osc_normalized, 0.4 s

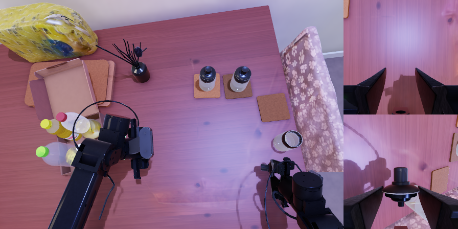R 311 -244 72, 57 17 -81, 81 5 58, 55. L 373 150 160, 14 -38 -91, -99 -9 -11, 46. Camera 298 -5 851, 25 12 -96, 1 -99 -12

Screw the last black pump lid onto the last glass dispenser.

[0.004, 0.319, 0.082, 0.279, -0.209, 0.044, 0.67, -0.093, -0.230, -0.028, -0.394, 0.090, 0.188, -0.01]
